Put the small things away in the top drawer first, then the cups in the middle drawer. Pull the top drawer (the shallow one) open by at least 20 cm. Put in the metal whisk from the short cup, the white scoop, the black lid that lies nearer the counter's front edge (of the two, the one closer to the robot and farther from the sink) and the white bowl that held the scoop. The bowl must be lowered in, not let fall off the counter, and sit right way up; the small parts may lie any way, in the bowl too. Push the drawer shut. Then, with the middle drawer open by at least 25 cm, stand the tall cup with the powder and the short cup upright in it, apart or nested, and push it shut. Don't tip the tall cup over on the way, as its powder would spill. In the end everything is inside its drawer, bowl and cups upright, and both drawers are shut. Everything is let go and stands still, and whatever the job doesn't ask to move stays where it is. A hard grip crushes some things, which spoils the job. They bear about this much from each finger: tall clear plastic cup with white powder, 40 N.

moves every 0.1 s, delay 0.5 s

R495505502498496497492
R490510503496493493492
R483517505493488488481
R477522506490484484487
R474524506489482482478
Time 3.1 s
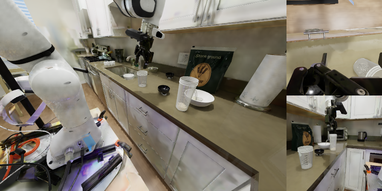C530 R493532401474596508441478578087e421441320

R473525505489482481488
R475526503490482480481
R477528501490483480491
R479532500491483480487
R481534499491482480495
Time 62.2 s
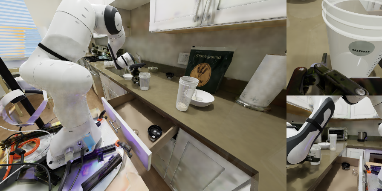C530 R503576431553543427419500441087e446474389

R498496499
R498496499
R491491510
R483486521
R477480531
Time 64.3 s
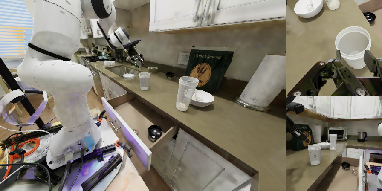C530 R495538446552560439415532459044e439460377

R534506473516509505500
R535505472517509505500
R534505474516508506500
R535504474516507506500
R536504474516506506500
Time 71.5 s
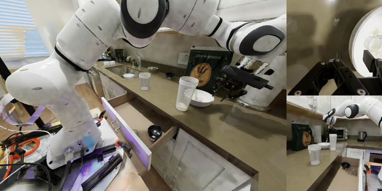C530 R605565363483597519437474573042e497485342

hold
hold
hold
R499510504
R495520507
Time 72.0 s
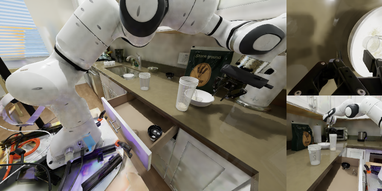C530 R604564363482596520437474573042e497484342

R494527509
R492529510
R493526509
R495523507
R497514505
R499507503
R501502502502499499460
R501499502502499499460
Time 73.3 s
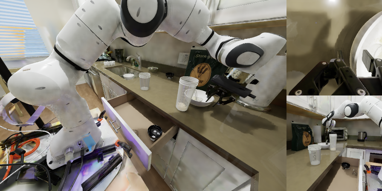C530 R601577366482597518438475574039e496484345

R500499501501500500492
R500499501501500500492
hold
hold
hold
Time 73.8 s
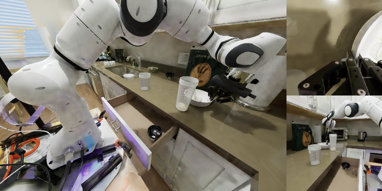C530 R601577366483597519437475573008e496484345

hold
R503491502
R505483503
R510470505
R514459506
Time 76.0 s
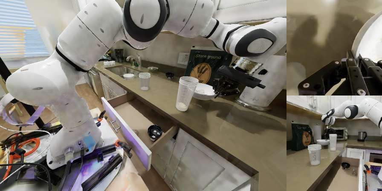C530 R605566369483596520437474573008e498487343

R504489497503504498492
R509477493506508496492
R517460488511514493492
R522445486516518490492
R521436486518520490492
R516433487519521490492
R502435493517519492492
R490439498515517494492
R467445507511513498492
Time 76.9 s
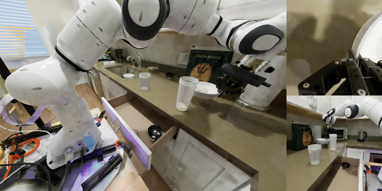C530 R609561366488596524441473577008e497485341

R450450513508509501492
R441460516504505503492
R439470517502503504492
R440478513499501505492
R452487508499501504492
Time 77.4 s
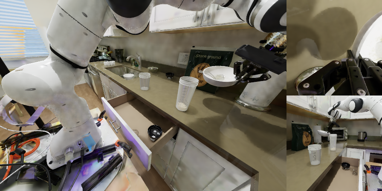C530 R614539360505591541456465583008e491473335

R452488506499500504492
R452487505499500504492
R448485506498499505492
R456485505499500504492
R454484506498499504492
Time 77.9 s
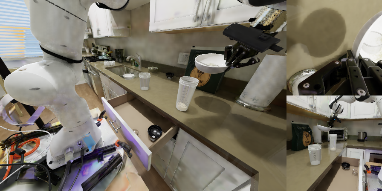C530 R598525365502590543460461583008e477459335

R453483506498499504492
R449483507498499505492
R457485507499500504492
R455488507499499503492
R452491506499499503492
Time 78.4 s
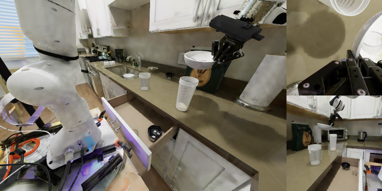C530 R583521368495592540460462583008e467452335

R447493507498498504492
R455494505499499503492
R454500504500499502492
R453506502500499502492
R449512501500498502492
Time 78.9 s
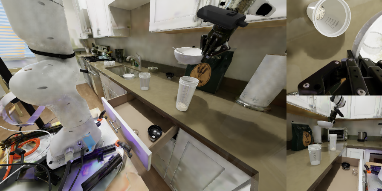C530 R569516371489593536460463584008e457447333

R458511501
R460517500501498499492
R463522499
R461529498501498498492
R468525498502498497492
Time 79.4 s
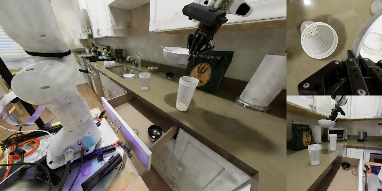C530 R556515372483593533459463583008e448444331

R469527497502497497492
R470529496503497496492
R468534495503496495492
R473528496503496495492
R471529496503496495492
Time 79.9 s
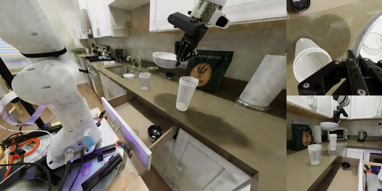C530 R540523372479593530457463583008e438441327

R470529496503496495492
R468533495503495495492
R473527496503496495492
R473528496503496495492
R472529496503496495492
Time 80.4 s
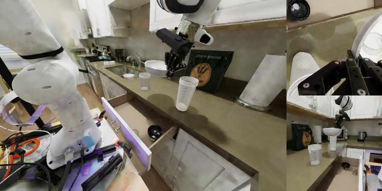C530 R531534370478593530455463582008e432441325

R469532495504495495492
R474526496504496496492
R473527497504496496492
R472528498504496496492
R470532498504496495492
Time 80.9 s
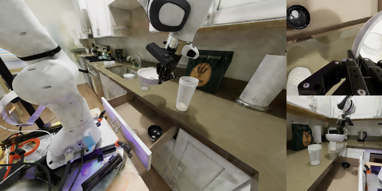C530 R520546368478593529451463579008e426441322

R474526500504497496492
R473527500505497496492
R472527500505497496492
R470531500506497496492
R475525501506498496492
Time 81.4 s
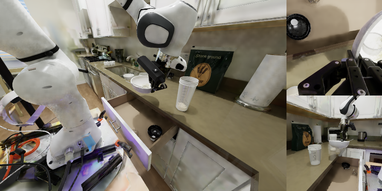C530 R512557366477593528448464577008e423441321

R475527504504497495492
R475529507503497493492
R475530509502497493492
R477536510501497493492
R481540510500497493492
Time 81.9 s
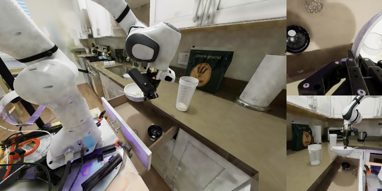C530 R501570364477594527444465575008e421441320

R488533508500498494492
R495538505500499496492
R500542503501499497492
R505548502
R506553499
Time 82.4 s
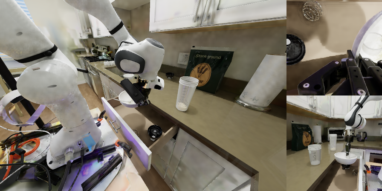C530 R492582365481595525439469573008e422441320

R511553497
R515550497
R516539496
R514534495
R511530494
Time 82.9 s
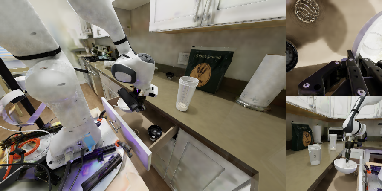C530 R489594368484595526437470572008e432441326

R508526494
R506521493
R505518492498500498492
R505515492498500497492
R505513491499500497492
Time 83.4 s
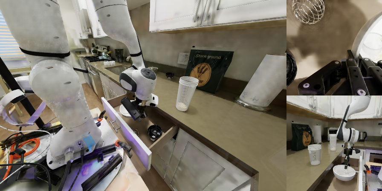C530 R490609370482595526437469571008e450446344

R505513491499500497492
R505512490499500497492
R505512489498501497492
R505510489498501497492
R504507489498501497528
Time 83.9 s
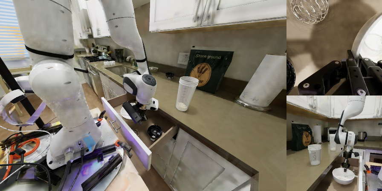C530 R491616371482595526437469571008e457450350

R504504488499500497528
R504502488499500497527
R503502487498500498517
R502502487498501498508
R501502488
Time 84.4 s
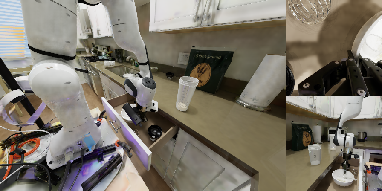C530 R491620371482595526437469571008e460453354

R499502490
R498502492
R498501496
R499501498
hold
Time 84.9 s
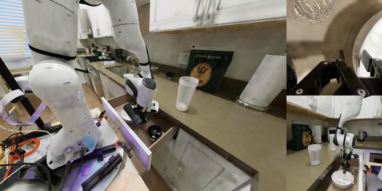C530 R492620371483595526437469571036e461454354

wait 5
R499489500
R499477501
R500464499
R501452498500500500500
R495451508500499499500
R486454519500498498500
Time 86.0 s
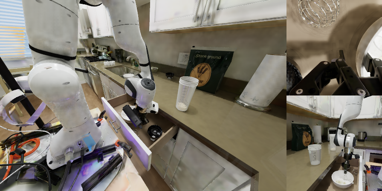C530 R492621368484596525437471572036e461453353

R475461531498496498492
R468468538496494497492
R467473540495493496494
R466476541495493496495
R468477540495493496495
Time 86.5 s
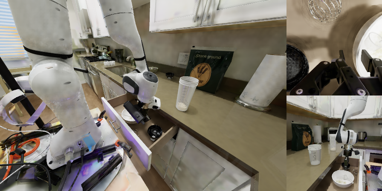C530 R494613366484596522435473571036e455449348

R469478539494493496495
R477482529496495496500
R477482528496496496494
R476482529495495496494
R473480533494494496500
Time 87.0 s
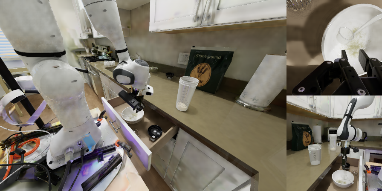C530 R485603380486598515426480565025e441443341

R477483527495496498500
R476482528495496498495
R477481530494495498495
R474479535492494497500
R479482528493496498500
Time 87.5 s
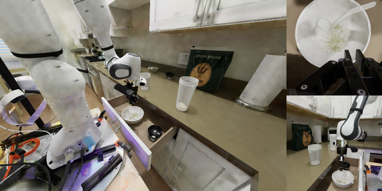C530 R477598392490599508419487558016e435442339

R479482528493496497495
R479482528493495497495
R477480533492494496500
R481484526493496496500
R479485526492496495495
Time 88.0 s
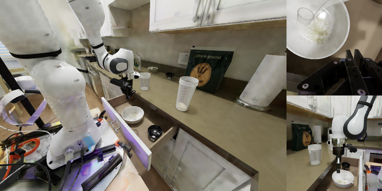C530 R468593404493600502414493550011e431442338

R476486525491495493495
R477488524491496493500
R471491518492497489500
R467494510492498486500
R463499495493500481500
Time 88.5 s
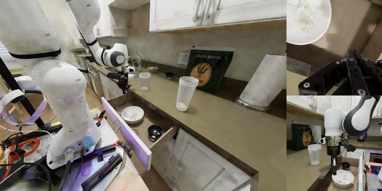C530 R460588414497600497410498543006e429442339

R462501485494501478498
R469501481496502480498
R472502476497503479498
R474502473498503477498
R479500475499503478498
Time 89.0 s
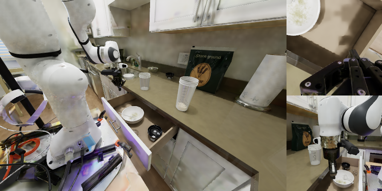C530 R450585422506599491407509536001e427442342

R475500475499503477498
R474501476500503476498
R477501480500503478498
R474502481500503477498
R472502483500503477498
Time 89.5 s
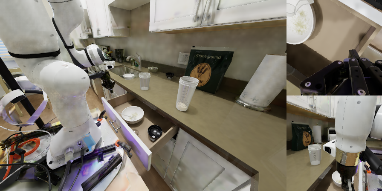C530 R434588416527595486411530533001e422442342

R476501489501503479498
R477502492501502482498
R480501495502502483498
R489500500502502487498
R495498504503502490498
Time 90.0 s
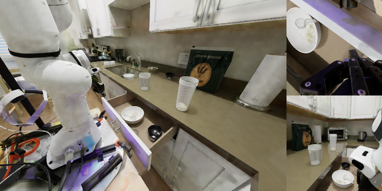C530 R421590404551585483422553533001e419443345

R501507508503502493498
R505516510504501494498
R506524510504501494498
R506530509503501495498
R509525512503502496498
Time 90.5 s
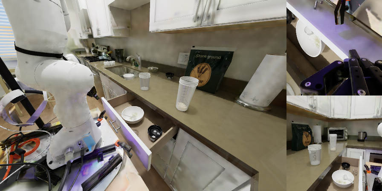C530 R413592398563575481431566532001e419447356

R512518516503502496498
R516509521504502496498
R518502524505501496498
R519498525505500496498
R520497524505500496498
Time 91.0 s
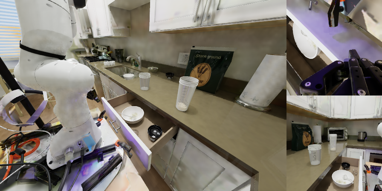C530 R412599398565573481433568531001e421451366

R524497526504500497498
R528497529504500497498
R535499533504497495498
R540502536504495493498
R546506539504492489498
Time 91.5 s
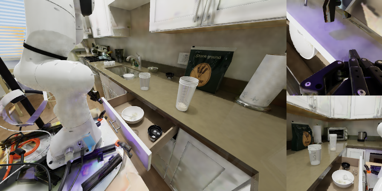C530 R416603401565573480434568532001e423455372

R549509540504490486498
R546509536504491485498
R546509537505491483498
R546509538506491482498
R541507536507491483498
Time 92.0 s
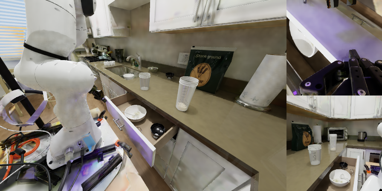C530 R422604407568572482435569532001e424456374

R542507538507492481498
R544507539508492480498
R539505537508493482498
R540506538508493481498
R541506538508493481498
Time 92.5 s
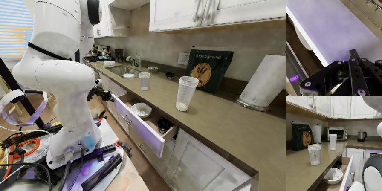C530 R435608414577564490440576525001e426462381

R533503533508494484498
R530500533507495488498
R527497532507496491498
R522493529507497493498
R522491529507497494498
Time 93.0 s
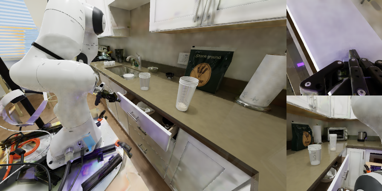C530 R448613423588548500453586521001e425471390

R521491529506498494498
R520491528506498495498
R520491527505498495498
R519491527505497496498
R518491526505497496498
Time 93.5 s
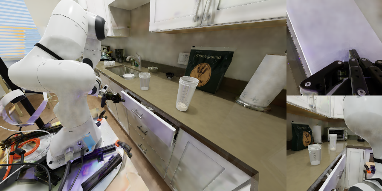C530 R456616428591541504459589521001e425477395

R517491525504497496498
R517491525504497497498
R517491525504497497498
R516491524504497497498
R514491522504498497498
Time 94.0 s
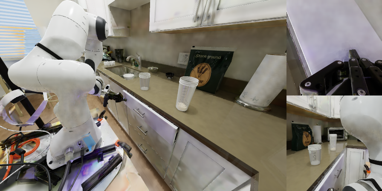C530 R460616431592539504461589523001e426479395

R512491521504498497498
R511491520504498497498
R510491519503497497498
R510491519503497497498
R509491518503498498498
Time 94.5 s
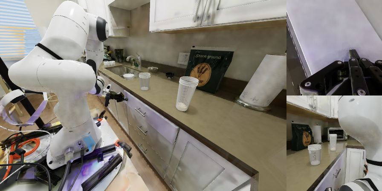C530 R462616433592539505461589523001e426479396

R508492514503498498498
R505494508
R503495505
R503495505
R503495505
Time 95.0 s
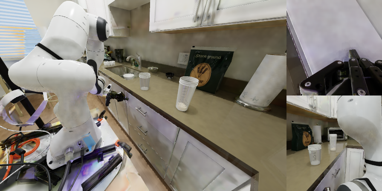C530 R463616435592538506462589523001e426479396

R503495505
R503495505
R503495505
R503495505
R503495505
R503495505
R503495505
R495495498
R486496491501499500498
R484498487499497504498
R483501483498496508498
R483505477496494514514
R485508472494493520506
R487509468492492524508
R488508466491492526500
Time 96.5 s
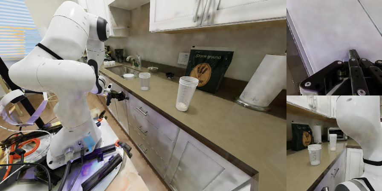C530 R463615437592538507462589524001e427479395

R487507465491492526509
R485506464491492526505
R483506464491491526508
R482507465492491526500
R482508465492492526509
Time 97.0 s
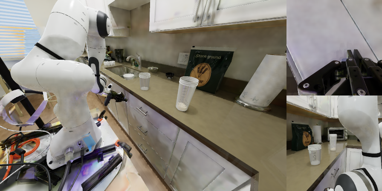C530 R460620435583554512445582516010e431474392

R483509465491492526505
R483509466491492526509
R483509467491492526500
R486512466491492524509
R489515465491492522505
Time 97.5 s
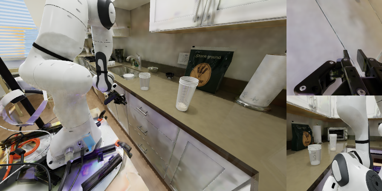C530 R457625428560579514421561500022e442466383

R496522463492491516507
R502529462493490511500
R501527469495492508500
R505529473496493504500
R509529475497493500500
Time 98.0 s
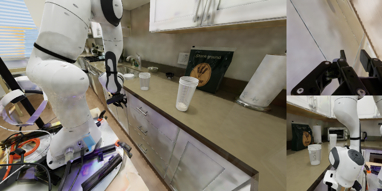C530 R456629421535593510408536485032e451464378

R515530474498492496500
R510524478499496497500
R511525478500497495500
R514525478501497493500
R519527477501496490500
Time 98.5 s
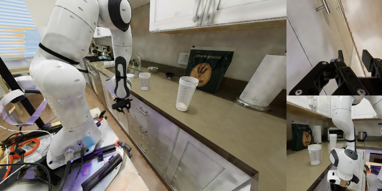C530 R462638410524597507409525468039e462470378

R511523480501498493500
R512524479501498493500
R515525478502497493500
R519526476502496492500
R513523477502498494500
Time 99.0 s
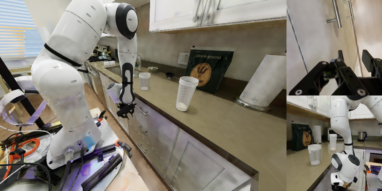C530 R472646403533594510417534456039e468477380

R510522479502499495500
R506519482502500496500
R505516484502500496500
R502514485502501497500
R500512487502501498500
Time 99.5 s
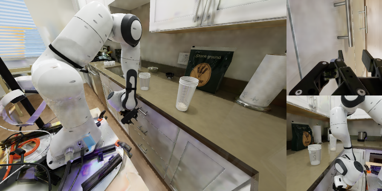C530 R483654397544589515427545448039e473484382

R498510488502502499500
R497509488502502499500
R497508489
R496508488502502500500
R496508489502502500500
